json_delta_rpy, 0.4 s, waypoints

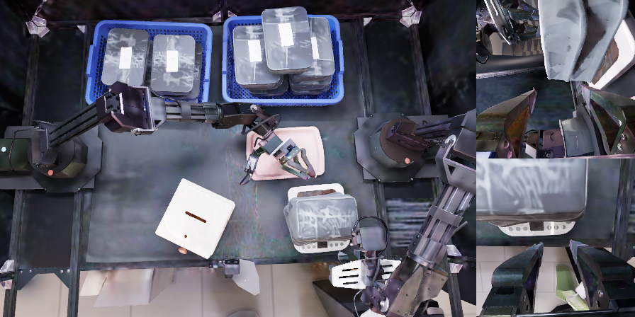R -285 -284 126, 37 1 -93, 5 -100 1, 31. L -88 -204 114, -77 -63 -8, 9 2 -100, 59. Camera -208 -14 952, 20 -1 -98, -3 -100 1

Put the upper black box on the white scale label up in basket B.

{"right": {"position": {"x": 0.1, "y": 0.1, "z": 0.1}, "rotation": {"roll": 0.0, "pitch": -0.1, "yaw": 0.0}, "grip": 0.50}, "left": {"position": {"x": -5.7, "y": 1.8, "z": -5.9}, "rotation": {"roll": 1.2, "pitch": 1.7, "yaw": -0.5}, "grip": 1.00}}
